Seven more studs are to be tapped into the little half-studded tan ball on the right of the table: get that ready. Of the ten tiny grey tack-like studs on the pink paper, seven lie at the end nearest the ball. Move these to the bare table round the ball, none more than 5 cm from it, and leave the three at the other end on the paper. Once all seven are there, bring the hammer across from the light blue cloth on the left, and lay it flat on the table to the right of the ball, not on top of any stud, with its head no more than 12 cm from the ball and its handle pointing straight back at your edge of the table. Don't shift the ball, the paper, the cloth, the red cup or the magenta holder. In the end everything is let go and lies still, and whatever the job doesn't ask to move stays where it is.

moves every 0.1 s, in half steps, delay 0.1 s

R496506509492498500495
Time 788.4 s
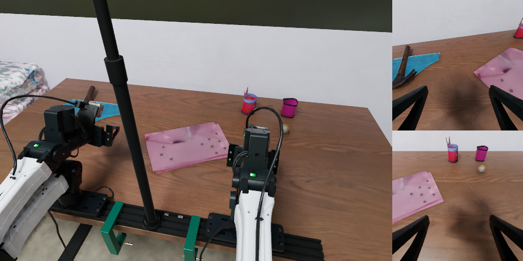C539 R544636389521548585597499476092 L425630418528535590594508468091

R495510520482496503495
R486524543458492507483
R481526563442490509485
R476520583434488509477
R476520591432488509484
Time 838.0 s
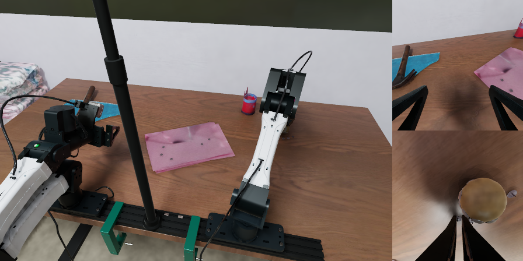C539 R582668447498600498574500433009 L425630418528535590594508468091

R499492502
R499492502502498499514
R499492504502500499506
R499492504
R499494504
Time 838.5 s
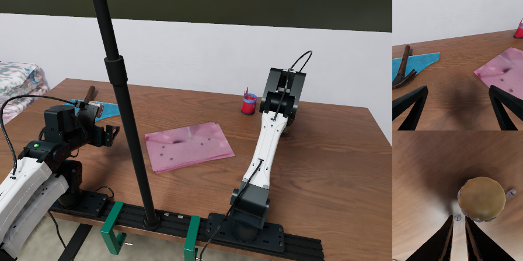C539 R582668447498600498574500433017 L425630418528535590594508468091

R499494504
R499496504
hold
R503484510
R506468515
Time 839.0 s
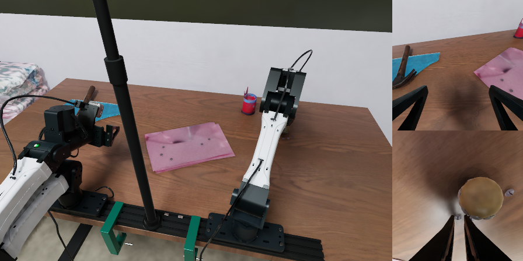C539 R582667447499600498574500433016 L425630418528535590594508468091

R490456517
R471464509
R438482491497484503507
R408482489498466501507
R363488482498444501500
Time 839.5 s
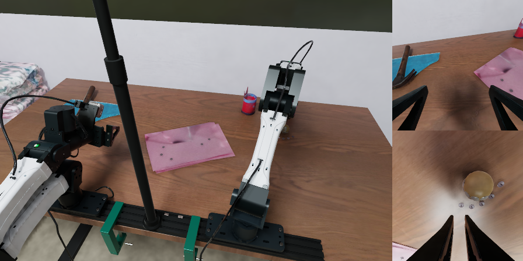C539 R579659447499600499576500434020 L425630418528535590594508468091

R333498479498430501500
R315506473496422501500
R314512474496420501500
R320514474496420501500
R324516475496420501500
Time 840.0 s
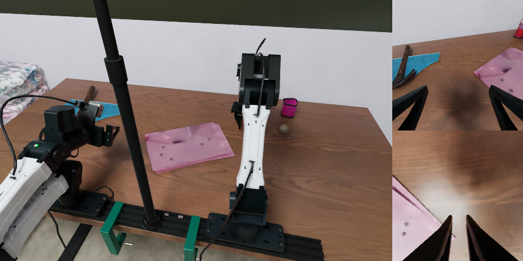C539 R540657443500600500598500479022 L425630418528535590594508468091

R354518480496428501500
R382520483496436501500
R415530485498458501500
R434538486498476501500
R462540487494488500500
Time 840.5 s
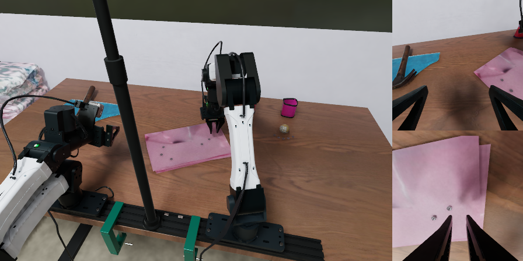C539 R517659442499600501599500513022 L425630418528535590594508468091

R479538491494494500500
R492540492494496500500
R496544486492498500500
R497544480489498499500
R497540482489498499500
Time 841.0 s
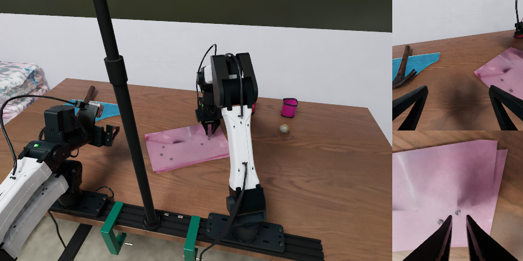C539 R514661442499600503599500517022 L425630418528535590594508468091

R496536485489498499500
R496534486491498498500
R496534486491498498500
R496534486489498499500
R496532486489498499500
R495526489492498500500
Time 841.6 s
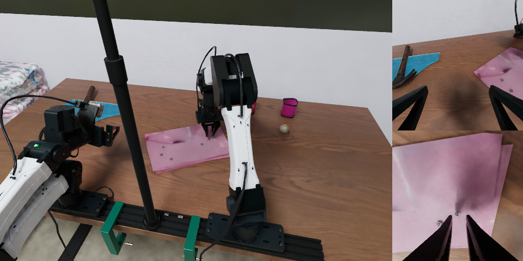C539 R514663441499600501599500517022 L425630418528535590594508468091

R496512493
R497502497
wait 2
R499512496496500499500
R501524496494500500500
R501522496494500500495
R500512500496500499495
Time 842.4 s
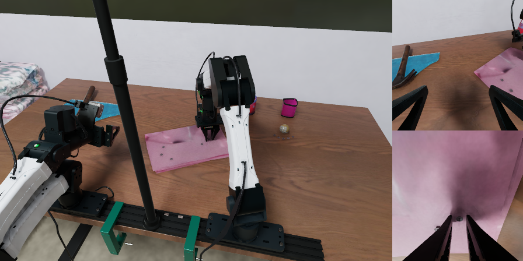C539 R514666440500600497599500517021 L425630418528535590594508468091

R500510500496500501495
R499510502498500501495
R499512502498500501495
R500512500498500501495
R500510500
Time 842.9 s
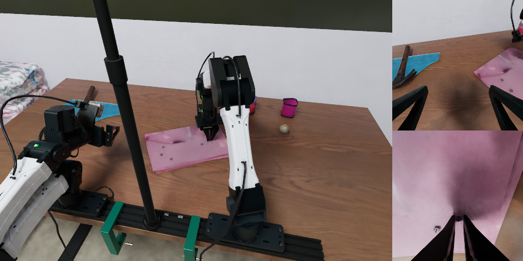C539 R514666440501600497599500517013 L425630418528535590594508468091

R499510498
R499510498
R499510498
R499510498
R500506500498500501495
R499502502500500500495
R499500502501500502495
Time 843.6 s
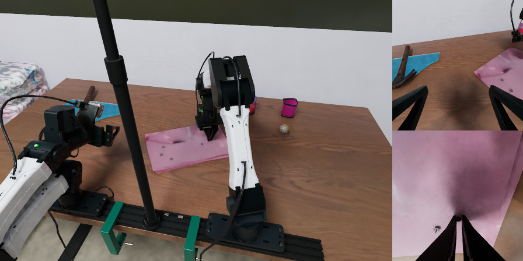C539 R514666440501600497599500517009 L425630418528535590594508468091

R499496504502500501495
R498482509507500502495
R497466513511500503509
R519454511507500502500
R540440510502500501500
R554438517504516501500
R563440535513536501500
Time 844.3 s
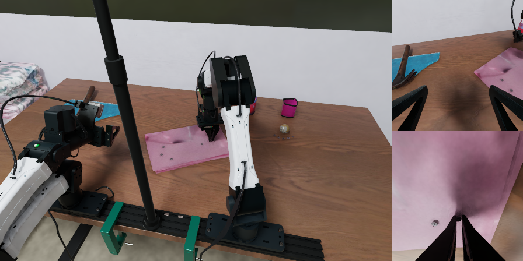C539 R517664439501600493599500516009 L425630418528535590594508468091

R584448538515560500500
R601452538515578500500
R626458540515590500500
R638462539514596498500
R644470537512596499500
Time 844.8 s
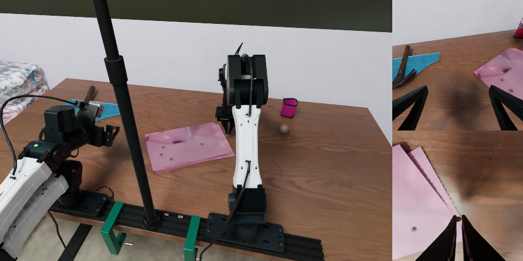C539 R539660444500600497596500471009 L425630418528535590594508468091

R643474535510596499500
R641474536510596499500
R640472536510598497500
R622472533512596497500
R609476530512594497500
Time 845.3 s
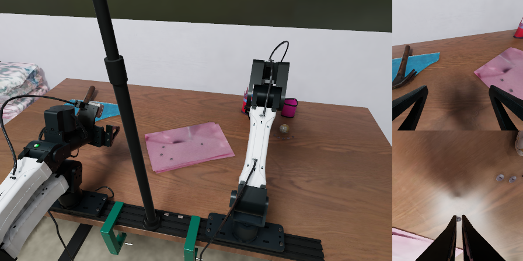C539 R564660449499600498567499426009 L425630418528535590594508468091

R587478525510574497500
R576482522510554497500
R558498518510534497500
R547510515508520498500
R532514510505512497500
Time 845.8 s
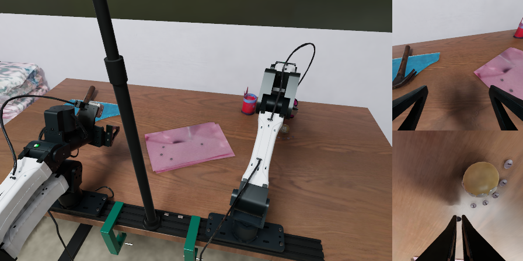C539 R578663452499600500535500406009 L425630418528535590594508468091

R523512510507508496500
R519494511509506496500
R516486504507506496500
R514484498505504497500
R514482498505504497500
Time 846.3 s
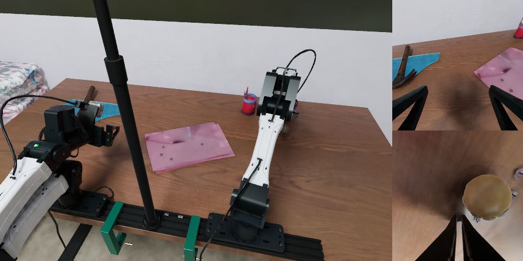C539 R580668454499600500533501406009 L425630418528535590594508468091

R512482499503504497500
R512482499503504497500
R512482499503504497500
R512482499503504497500
R512482499
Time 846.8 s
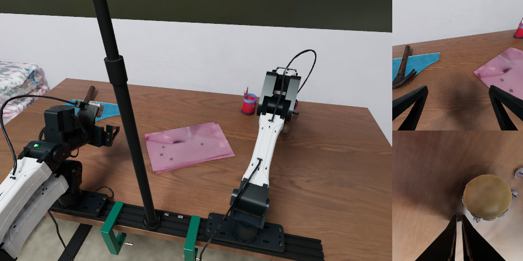C539 R580668454499600501533501406009 L425630418528535590594508468091

R510484499
R507484502
R503484505
R500484506
R500484506
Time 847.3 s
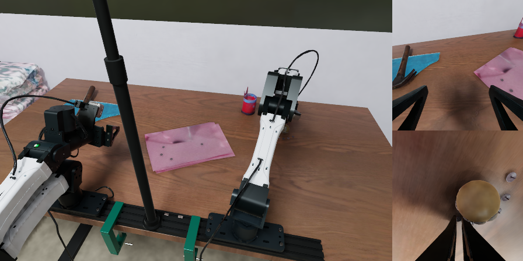C539 R582668453500600501531501405009 L425630418528535590594508468091

R498486507
R497490505
R497496503
hold
hold
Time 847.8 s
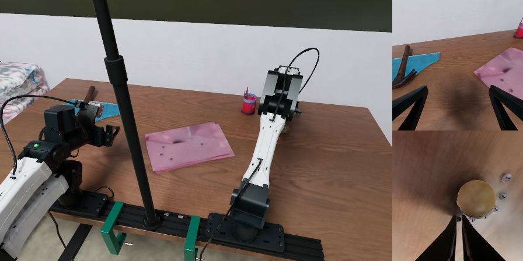C539 R582666453500600502531502405009 L425630418528535590594508468091

R499498502500500500514
R501500502500500500506
hold
hold
hold
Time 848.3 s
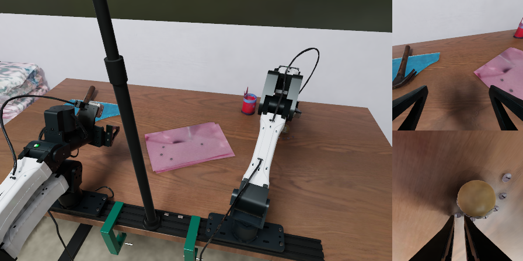C539 R582666453500600502531502405016 L425630418528535590594508468091

hold
hold
R502488506
R505472511
R490468509
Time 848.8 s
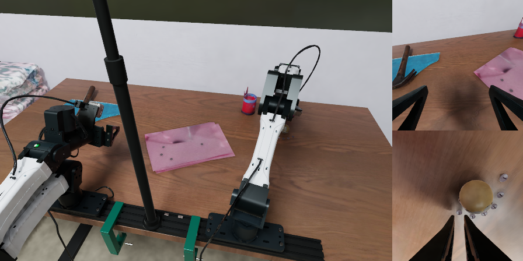C539 R583661454501600504531503405016 L425630418528535590594508468091

R468488498
R444512475491486504507
R428506469491470504507
R405494467496444501500
R387492463500422500500
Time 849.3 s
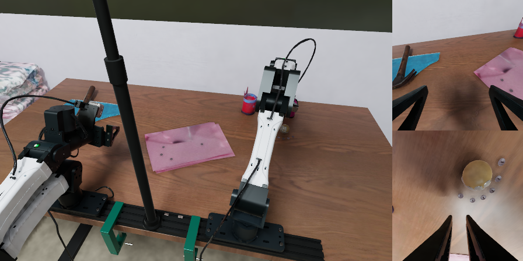C539 R574657452501600502540502408022 L425630418528535590594508468091

R361498457496408501500
R348508455494402502500
R343516452494400500500
R344518449492400500500
R346516449492400500500
